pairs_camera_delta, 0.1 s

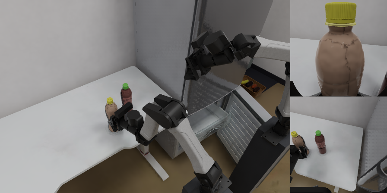R 198 -99 904, -63 5 78, 62 -57 54, 74. L -166 122 1093, -75 -36 56, 66 -52 55, 51. Camera 913, -1 -73 -68

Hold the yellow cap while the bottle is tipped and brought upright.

R: position x=+0 y=+0 z=+0 | L: position x=+10 y=+21 z=+12 rotation rx=-2.2 ry=+2.6 rz=-1.3 grip=+23
